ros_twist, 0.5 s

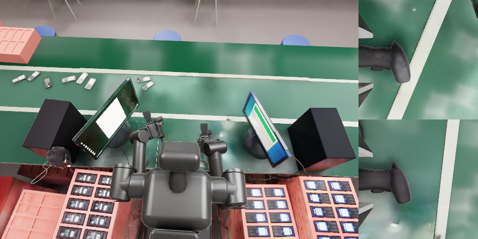R 415 -167 86, 52 -11 -84, 3 -99 15, 63. L 502 183 83, 57 -3 -82, 31 -92 25, 63. Camera -138 -12 1441, 46 2 -89, 5 -100 0

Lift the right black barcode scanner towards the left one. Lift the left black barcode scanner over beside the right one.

right_twist: {linear: {x: 0.000, y: -0.003, z: 0.000}, angular: {x: -0.01, y: 0.00, z: 0.00}}
right_gripper: {position: 0.062}
left_twist: {linear: {x: -0.002, y: 0.002, z: 0.001}, angular: {x: 0.00, y: 0.00, z: 0.00}}
left_gripper: {position: 0.062}
